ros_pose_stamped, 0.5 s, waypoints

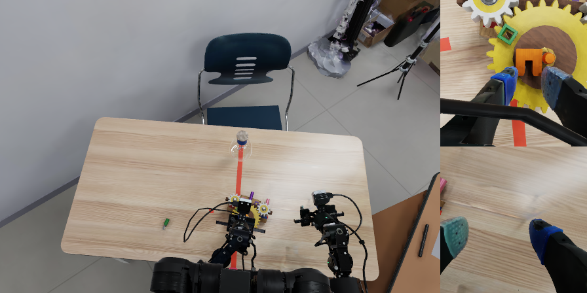R 299 -251 151, 62 16 -77, 24 -97 0, 50. L 246 -15 108, 53 -6 -85, -11 -99 1, 21. Camera -28 50 1249, 44 3 -90, 9 -100 1
right_pose: {position: {x: 0.2992, y: -0.2514, z: 0.1507}, orientation: {x: -0.933, y: -0.114, z: -0.339, w: 0.044}}
right_gripper: {position: 0.0498}
left_pose: {position: {x: 0.2465, y: -0.0150, z: 0.1075}, orientation: {x: 0.960, y: -0.050, z: 0.275, w: 0.019}}
left_gripper: {position: 0.0213}

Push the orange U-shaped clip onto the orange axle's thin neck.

right_pose: {position: {x: 0.2991, y: -0.2511, z: 0.1507}, orientation: {x: -0.933, y: -0.114, z: -0.339, w: 0.044}}
right_gripper: {position: 0.0503}
left_pose: {position: {x: 0.2468, y: -0.0017, z: 0.1082}, orientation: {x: 0.958, y: -0.048, z: 0.281, w: 0.017}}
left_gripper: {position: 0.0000}
